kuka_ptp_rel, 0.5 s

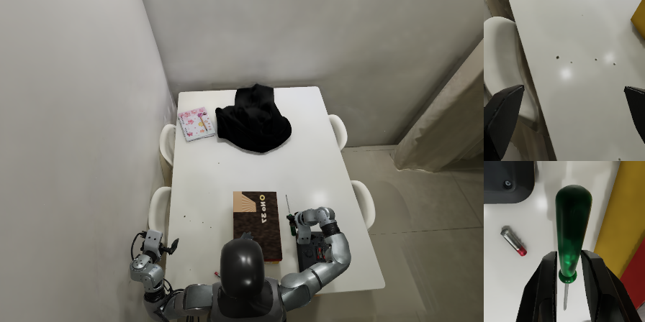R joints -63 -72 37 16 -56 -75 35, 289 -215 80, 21 19 -96, -2 98 19, 17. L joints -6 48 55 -42 0 85 -82, 223 286 164, 77 -30 -56, -34 -94 3, 82. Camera -94 23 1164, 54 -3 -84, -4 -100 1

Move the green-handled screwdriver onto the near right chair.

R: PTP_REL {A1 4.41, A2 4.23, A3 0.74, A4 0.50, A5 -10.09, A6 4.85, A7 -6.79}
R: GRIP(3.4)
